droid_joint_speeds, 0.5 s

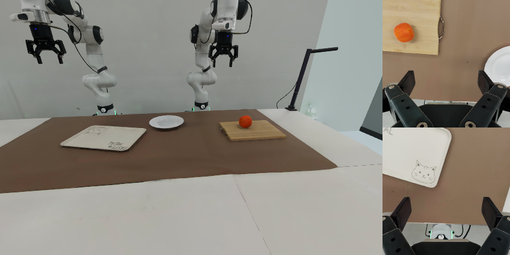R joints 2 -5 -4 -91 -1 87 -3, 527 -413 397, 1 0 -100, 5 -100 0, 88. L joints -6 1 5 -86 -1 83 -3, 543 430 371, -8 -1 -100, 9 -100 0, 87. Camera 1493 172 453, -91 9 -40, 10 99 -1

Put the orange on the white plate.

[0.00, 0.00, 0.00, 0.00, 0.00, 0.00, 0.00, 0.00, 0.07, -0.10, 0.11, -0.46, 0.02, 0.40, 0.18, 0.00]
